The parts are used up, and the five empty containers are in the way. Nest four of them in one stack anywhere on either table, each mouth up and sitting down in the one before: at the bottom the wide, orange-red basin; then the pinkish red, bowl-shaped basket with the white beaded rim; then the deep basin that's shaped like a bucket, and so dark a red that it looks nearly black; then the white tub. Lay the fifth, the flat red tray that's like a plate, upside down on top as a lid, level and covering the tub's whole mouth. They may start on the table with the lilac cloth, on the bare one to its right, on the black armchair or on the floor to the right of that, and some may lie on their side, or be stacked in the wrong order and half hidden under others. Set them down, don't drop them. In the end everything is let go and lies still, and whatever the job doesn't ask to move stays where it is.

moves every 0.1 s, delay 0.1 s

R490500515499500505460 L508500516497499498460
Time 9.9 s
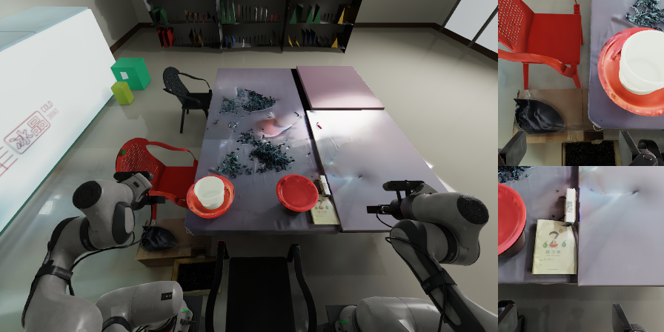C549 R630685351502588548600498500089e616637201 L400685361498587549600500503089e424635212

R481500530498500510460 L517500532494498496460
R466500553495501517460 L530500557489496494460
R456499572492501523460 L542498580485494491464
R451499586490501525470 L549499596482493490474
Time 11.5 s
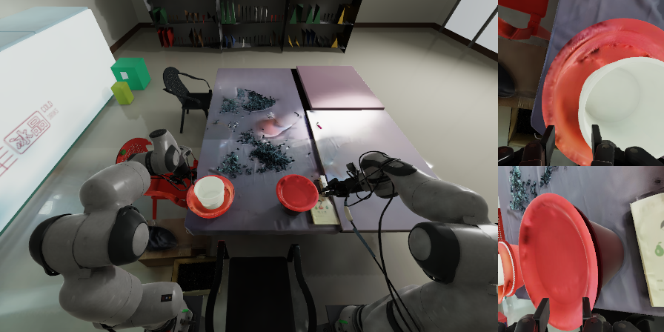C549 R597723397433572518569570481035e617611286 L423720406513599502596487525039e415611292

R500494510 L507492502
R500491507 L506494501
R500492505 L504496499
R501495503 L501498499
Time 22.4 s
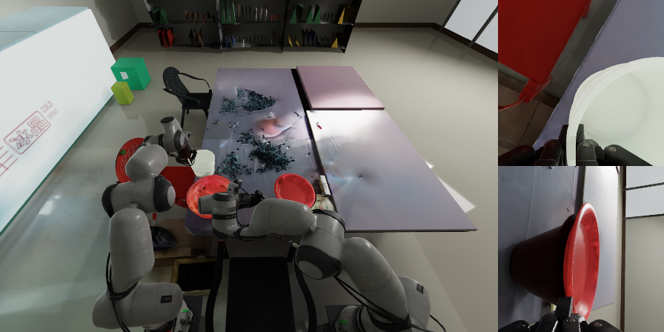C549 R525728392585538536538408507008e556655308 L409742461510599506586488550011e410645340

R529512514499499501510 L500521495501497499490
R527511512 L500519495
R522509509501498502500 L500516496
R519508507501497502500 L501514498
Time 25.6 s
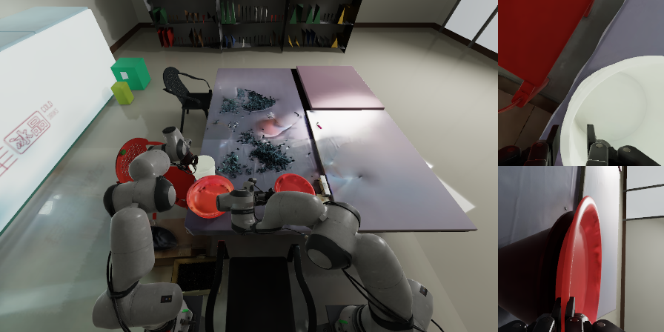C549 R542735400585538537538408507008e563648311 L409754460510599509584487553030e410647341

L500498498
L500498499
L500499499
hold
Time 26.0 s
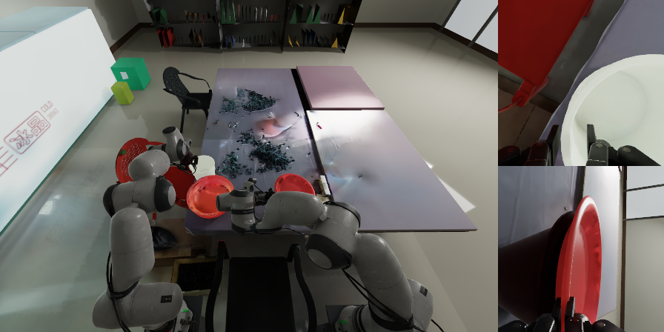C549 R542735400585538537538408507008e563648311 L409754460510599509584487553030e410647341

hold
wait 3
R500487500
R500474500
R501453500 L498489500
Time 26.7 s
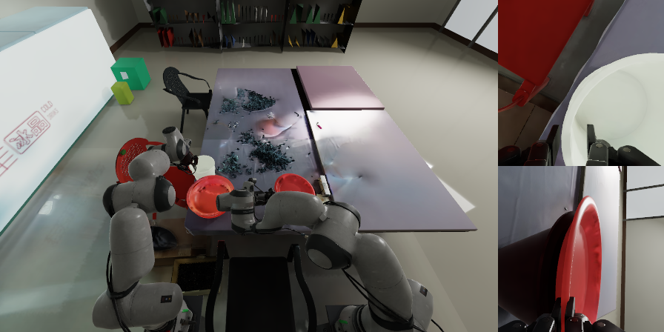C549 R542735400585538537538408507008e564647311 L409754460510599509584487553030e410646341

R503435499 L496479499
R519421498498499499493 L496462496500501501500
R533414496497497499493 L495449492499503502500
R557423494496495498493 L507436475501512508500
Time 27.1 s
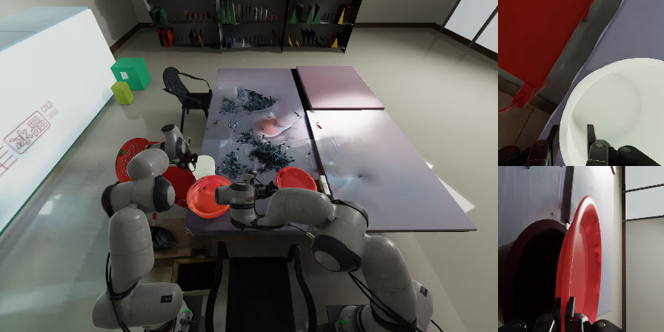C549 R542719402584539538540409506008e568640308 L409748461510599511584486552030e410644339

R576434492495493498493 L519428461504521513500
R590458491495491498493 L537440441506528519500
R599477490495490498493 L550453427507532522500
R604490488496490498493 L558475416507533524500
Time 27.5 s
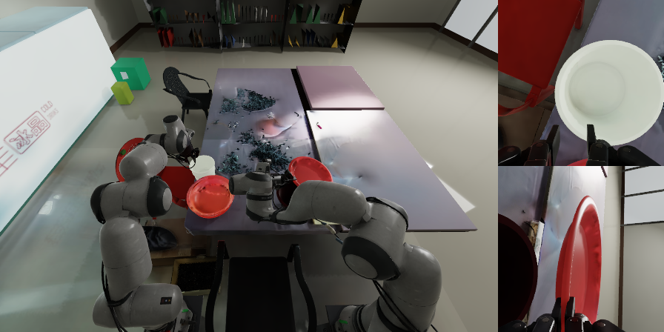C549 R560701403582539541539409509008e582625299 L416729454502599515593493536030e414631328

R605497487496490499493 L559490411506534524500
R603498486495490499493 L557498410505533524500
R601497486495490500493 L555500413505531524500
R599495486496490500493 L554498417504530524500
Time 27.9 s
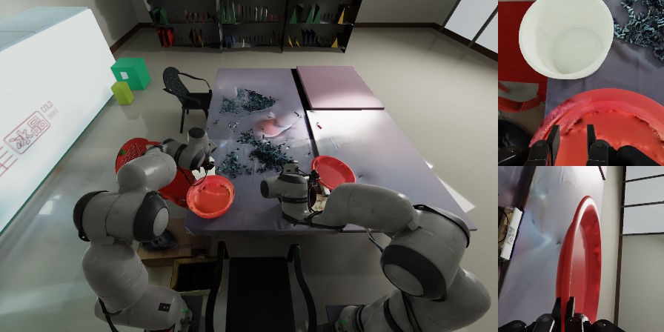C549 R591700402580539546537408513008e598614287 L437725431485596523599515502030e421617308

R597494487496490500493 L554496421504529525500
R596495488496490500493 L554495424503528525500
R594497489496490500493 L553495427503528527500
R591507490496490500493 L549508432501527529500
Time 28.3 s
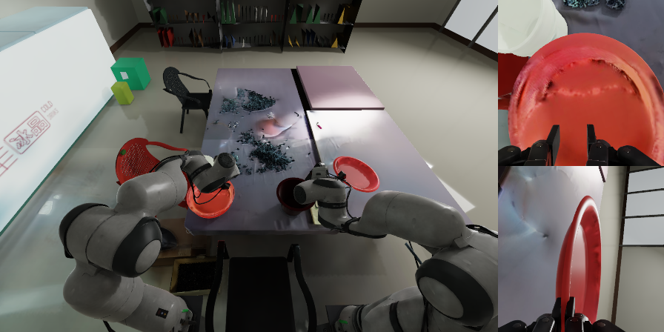C549 R620701401576539552535408518008e610609274 L457727406472590532589537473030e425611293

R588516491496490500493 L546521438501527531500
R578535492497490500493 L535532455500523527500
R569550494497491501493 L527538471500519523500
R553567497498492501493 L514528491500511516500
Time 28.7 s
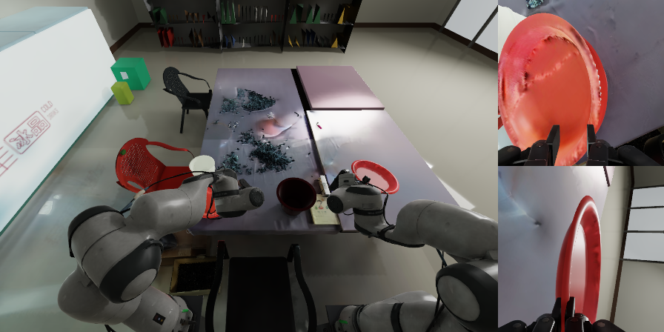C549 R647707398570541558532409525008e617608268 L472734384459581542564559450030e429611287

R543578501499493501493 L506516505501505510500
R531575507499494500493 L502504513501502505500
R525569510499496500493 L502496517502500503500
R517545513 L503492517503500503500
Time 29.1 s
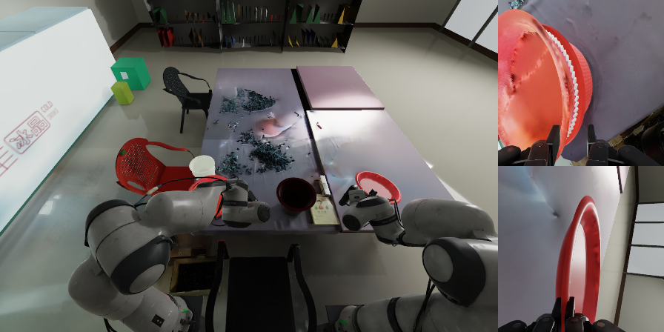C549 R659728394565542563530409529008e618610278 L473741379455578544555563445030e432612291

R512522517 L503492517503500503500
R510504518 L503495514
R509494517 L503499509
R508492515 L502502505
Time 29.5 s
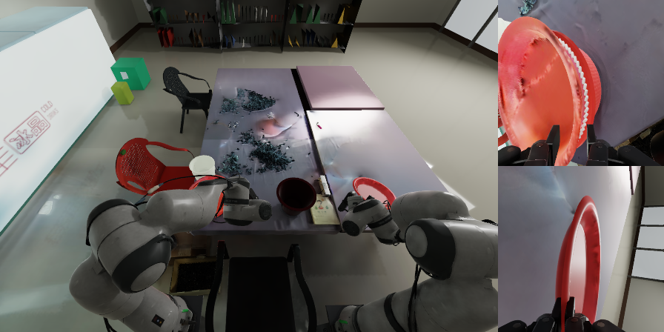C549 R661738395564544564530410531008e617612288 L474739382454576546554565446030e433613292

R508493513 L502503501
R507495510 L501502499
R505499506
R502501503 L500498498
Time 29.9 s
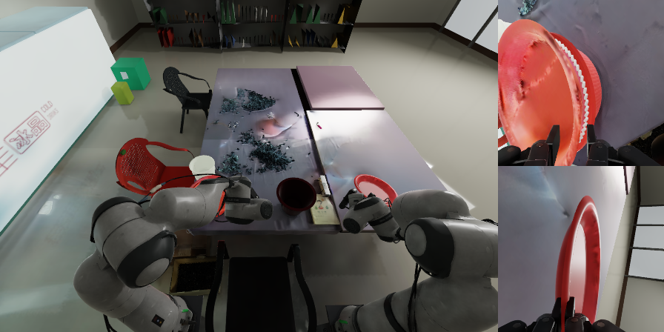C549 R663736397564542564530409529008e617612289 L474740384453576545554565446030e434613294

R499502501 L500498498
R497502501 L500498499
R497501500 L499498499
L499498499
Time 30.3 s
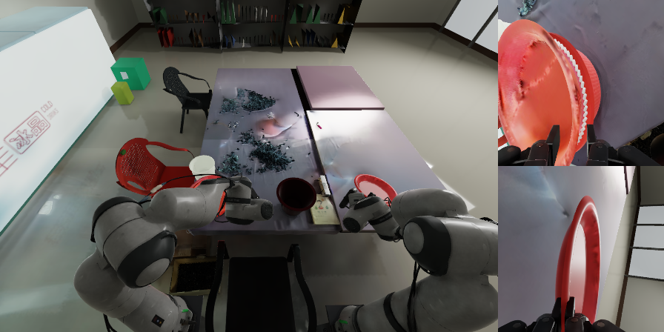C549 R663737398564542564530409530008e617613290 L475740383453576545553565446030e434613294

L498498500
R501499499 L499498499
L499498499
L499498499
L499498499
L499499499
